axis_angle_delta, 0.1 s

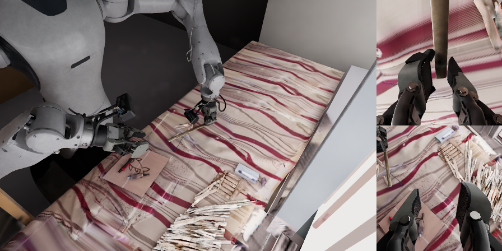R 404 -37 315, 49 71 -51, 81 -59 -3, 46. L 364 368 37, 3 -3 -100, -93 36 -4, 15. Camera 773 -302 859, -42 53 -74, 78 62 0

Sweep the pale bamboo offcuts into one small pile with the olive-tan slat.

right position: 0.0 0.0 0.0; gripper: 4.6
left position: 2.2 -3.0 0.0; rotation: 0.01 -0.01 -1.00 9.5; gripper: 0.0
